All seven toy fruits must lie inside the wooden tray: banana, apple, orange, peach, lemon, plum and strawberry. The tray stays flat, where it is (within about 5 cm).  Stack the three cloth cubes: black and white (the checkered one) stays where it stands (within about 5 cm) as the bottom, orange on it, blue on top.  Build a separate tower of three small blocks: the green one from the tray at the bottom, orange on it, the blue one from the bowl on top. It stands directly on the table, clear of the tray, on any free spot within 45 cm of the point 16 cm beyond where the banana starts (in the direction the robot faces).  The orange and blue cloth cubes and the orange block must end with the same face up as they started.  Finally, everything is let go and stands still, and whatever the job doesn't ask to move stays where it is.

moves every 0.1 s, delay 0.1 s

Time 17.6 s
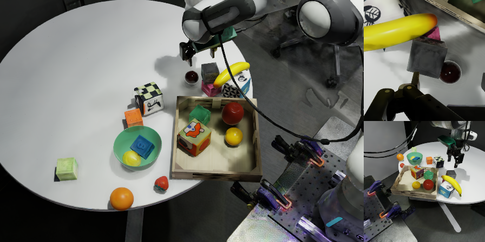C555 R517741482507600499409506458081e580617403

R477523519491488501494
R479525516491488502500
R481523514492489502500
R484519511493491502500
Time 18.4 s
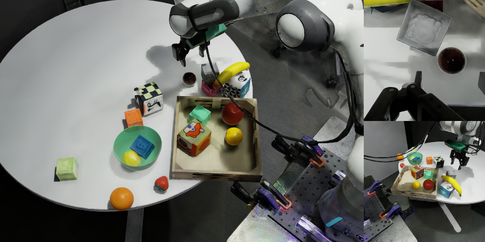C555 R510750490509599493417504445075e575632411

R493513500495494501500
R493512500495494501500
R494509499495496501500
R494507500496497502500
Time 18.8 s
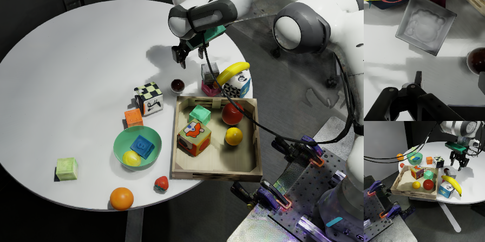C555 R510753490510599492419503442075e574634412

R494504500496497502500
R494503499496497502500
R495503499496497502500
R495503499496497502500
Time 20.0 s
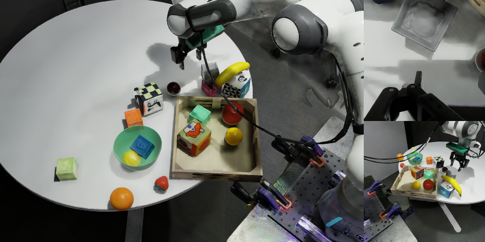C555 R508754490508599489421500439075e574638414

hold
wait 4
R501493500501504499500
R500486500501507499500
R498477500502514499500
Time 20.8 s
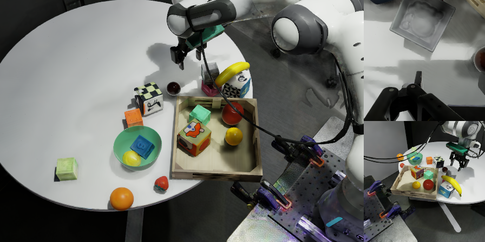C555 R508754490507599489420499440075e574637414

R496469500503519499500
R494468497504524499500
R493470493505526499500
R492479487505527498500
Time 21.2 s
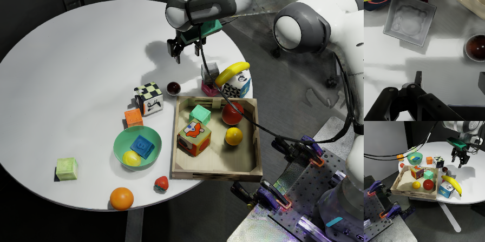C555 R505747490504599490411499454075e574634412

R492487482505528498500
R488498477506528499500
R486506474506529499500
R486512474506527500500
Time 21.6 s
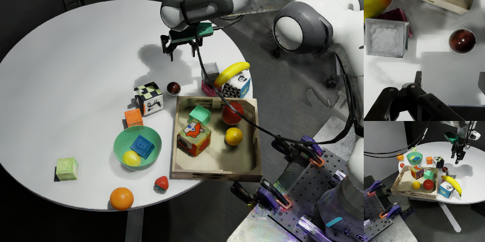C555 R500743486503600492403501477075e572630409

R489514476506524500500
R492513480505521500500
R498508487504516500500
R500507492504514500500
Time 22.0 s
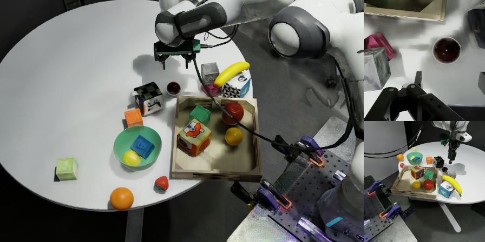C555 R495748479501600495400501498075e569629405

R502506495504514500500
R502506495504513500500
R501507495504512500500
R501506495503511500500
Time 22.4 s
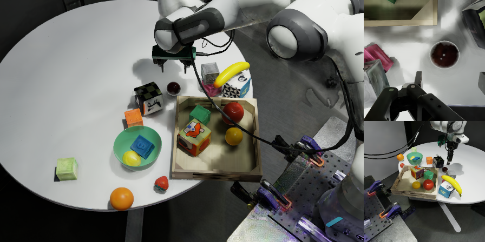C555 R494751477501600496400501508075e568629404

R501507496503511500500
R501508497503511500500
R502508499504510500500
R502506499503508500500
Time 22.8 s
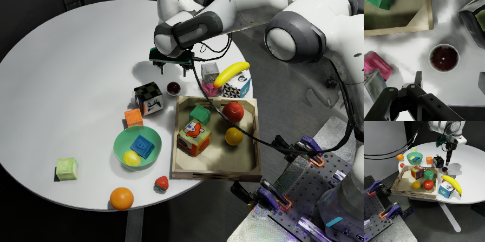C555 R494753476501600497401501516075e567629403

R502504500503506501500
R501503500502504501500
R501502501502504501500
R502502500502503500500
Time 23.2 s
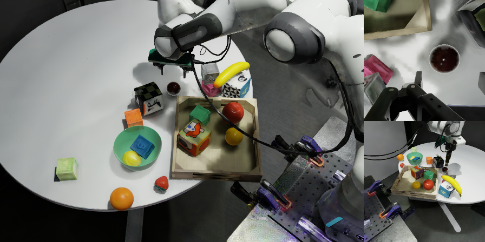C555 R494754476501600498402501520075e566629403

R502501500502502500500
hold
hold
R501498499
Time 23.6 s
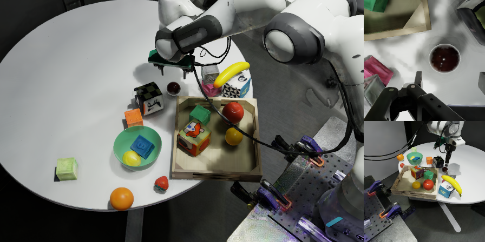C555 R494755476500600499402500522075e566629403

R501497499
R501497500
R501498500
hold
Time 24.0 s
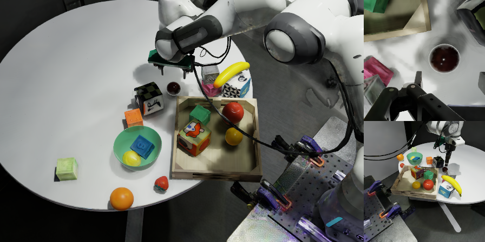C555 R494754476500600500402500522075e566629402

hold
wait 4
R498507501500504500500
R496513501500508500500
R494523500500513500500
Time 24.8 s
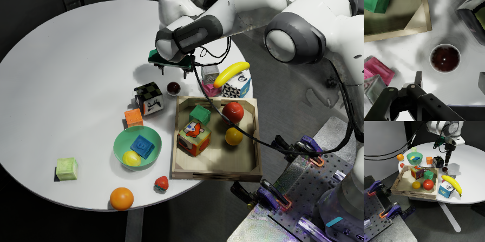C555 R494754476500600500403500523075e566629402

R492533500500517500500
R491539500500514501500
R490540502500509501500
R490536504500505502500
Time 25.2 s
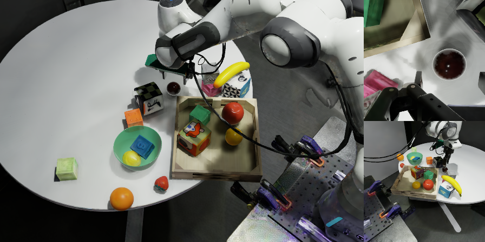C555 R495760474502600500407502536075e564631402

R490530507500503502500
R489520508500502502500
R490517507
R489515506
